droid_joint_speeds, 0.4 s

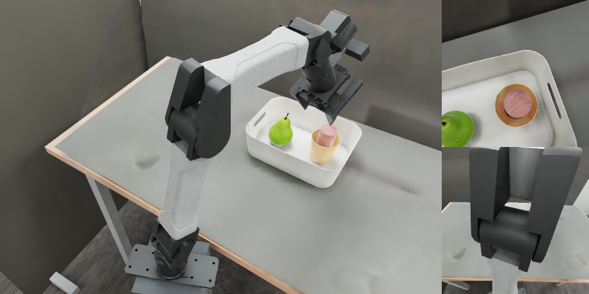R joints -40 106 107 -56 0 0, 337 -284 202, 44 -37 -82, -65 -76 0, 74. Camera -315 -168 721, 69 13 -71, 18 -98 0

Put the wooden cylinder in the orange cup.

[0.00, 0.00, 0.00, 0.00, 0.00, 0.01, 0.00]
